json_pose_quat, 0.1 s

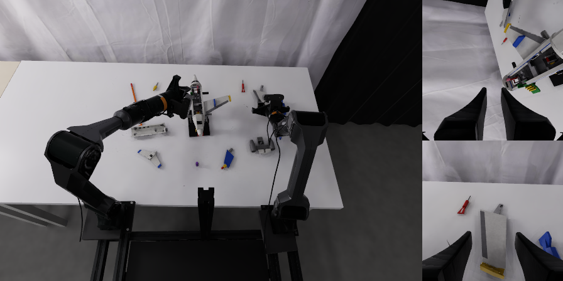R 512 -288 55, 92 11 -38, 11 -99 -4, 59. L 410 59 224, 73 -56 -40, -33 23 -92, 19. Camera -191 -29 918, 49 -1 -87, 2 -100 2
{"right": {"position": [0.512, -0.288, 0.055], "rotation": [0.045, -0.831, -0.035, -0.554], "gripper": 0.059}, "left": {"position": [0.410, 0.059, 0.224], "rotation": [0.239, -0.378, 0.746, -0.494], "gripper": 0.019}}

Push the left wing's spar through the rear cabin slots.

{"right": {"position": [0.511, -0.289, 0.047], "rotation": [0.053, -0.833, -0.033, -0.550], "gripper": 0.060}}
